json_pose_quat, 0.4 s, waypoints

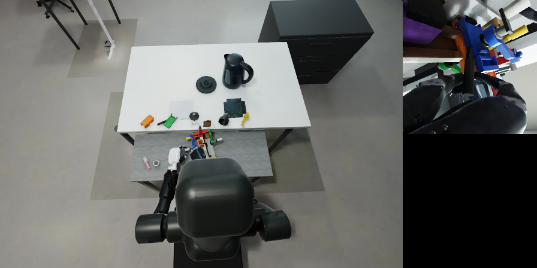R 402 41 37, 81 -28 -52, 47 84 27, 12, tips -1 103 165, -2 140 179, -10 98 117, -31 99 119, -48 100 120. L 426 128 -34, 50 -62 -61, 84 17 52, 13, tips -6 114 157, -7 156 166, 8 110 110, 33 113 109, 41 114 111. Camera 40 24 1092, 40 1 -92, -2 -100 -2
{"right": {"position": [0.402, 0.041, 0.037], "rotation": [0.489, 0.279, 0.826, -0.005], "gripper": 0.012, "thumb": [-0.001, 0.103, 0.165], "index": [-0.002, 0.140, 0.179], "middle": [-0.010, 0.098, 0.117], "ring": [-0.031, 0.099, 0.119], "little": [-0.048, 0.100, 0.120]}, "left": {"position": [0.426, 0.128, -0.034], "rotation": [0.441, 0.644, 0.624, -0.040], "gripper": 0.013, "thumb": [-0.006, 0.114, 0.157], "index": [-0.007, 0.156, 0.166], "middle": [0.008, 0.110, 0.110], "ring": [0.033, 0.113, 0.109], "little": [0.041, 0.114, 0.111]}}

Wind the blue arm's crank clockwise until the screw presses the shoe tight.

{"right": {"rotation": [0.488, 0.280, 0.827, -0.005], "gripper": 0.000, "thumb": [-0.002, 0.102, 0.165], "index": [-0.002, 0.139, 0.179]}, "left": {"position": [0.448, 0.130, -0.018], "rotation": [0.442, 0.644, 0.623, -0.042], "gripper": 0.000}}
